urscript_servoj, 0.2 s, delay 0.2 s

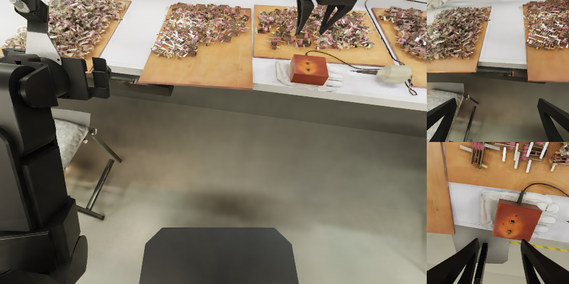R joints -90 31 91 -77 -91 -46 89, 660 -199 119, 0 0 -100, 0 -100 0, 51. L joints 13 -18 5 128 12 1 -84, 530 287 108, 84 8 -54, 0 -99 -13, 100. Torso joints 140. Base. Camera 219 23 366, 50 0 -87, 0 -100 0
servoj([-1.5773, 0.5428, 1.5882, -1.3462, -1.5964, -0.7983, 1.5536]) # right
rq_move(126) # right
servoj([0.2227, -0.3156, 0.0893, 2.2397, 0.2143, 0.0240, -1.4660]) # left
rq_move(1) # left
set_torso([0.140])
set_base([0.000, 0.000, 0.0000])

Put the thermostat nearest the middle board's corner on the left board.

rq_move(127) # right
set_base([0.019, 0.003, 0.0000])
